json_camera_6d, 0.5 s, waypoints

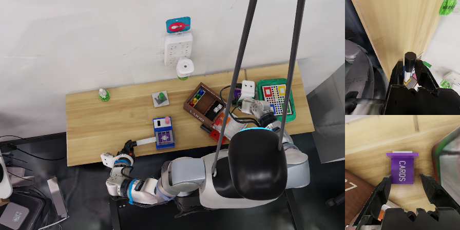R 279 -59 1265, 2 -18 98, 99 10 0, 56. L -162 114 1182, 8 -53 85, -14 -85 -51, 20. Camera 1220, 0 -27 -96
{"right": {"position": [0.279, -0.059, 1.265], "rotation": [0.101, -0.979, -0.178, 0.995, 0.103, -0.001], "gripper": 0.056}, "left": {"position": [-0.162, 0.114, 1.182], "rotation": [-0.986, 0.079, 0.147, -0.144, -0.847, -0.512], "gripper": 0.020}}

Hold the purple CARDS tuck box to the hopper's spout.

{"right": {"position": [0.279, -0.058, 1.266], "rotation": [0.083, -0.981, -0.175, 0.996, 0.086, -0.011], "gripper": 0.017}, "left": {"position": [-0.162, 0.114, 1.182], "rotation": [-0.986, 0.078, 0.147, -0.143, -0.847, -0.512], "gripper": 0.000}}
